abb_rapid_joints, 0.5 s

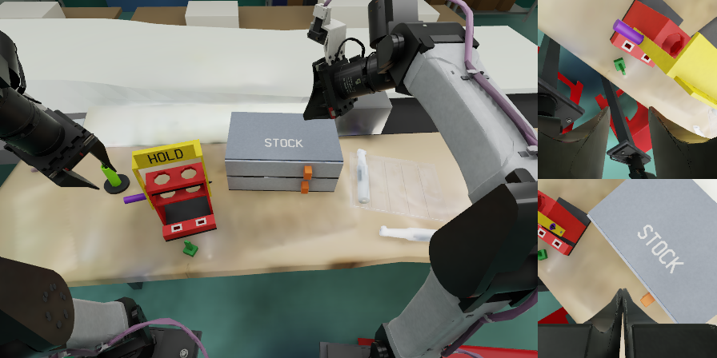R joints 10 99 105 -55 -39 -24, 390 -58 286, 39 72 -58, 81 -56 -16, 0. L joints 28 76 92 -88 9 -33, 217 295 261, 34 0 -94, 81 -50 29, 36. Camera -69 -6 628, 64 3 -77, 7 -100 2
T_ROB_R: MoveAbsJ [10.3,98.8,105.1,-54.8,-39.4,-24.3], vmax, fine, tool0;
T_ROB_R: g_MoveTo 0.0;
T_ROB_L: MoveAbsJ [28.3,76.3,91.5,-87.7,9.4,-32.6], vmax, fine, tool0;
T_ROB_L: g_MoveTo 36.0;

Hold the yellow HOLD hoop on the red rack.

T_ROB_R: MoveAbsJ [16.0,102.8,103.6,-46.2,-51.3,-28.8], vmax, fine, tool0;
T_ROB_L: MoveAbsJ [34.0,73.1,86.9,-88.8,12.5,-45.2], vmax, fine, tool0;
T_ROB_L: g_MoveTo 36.2;
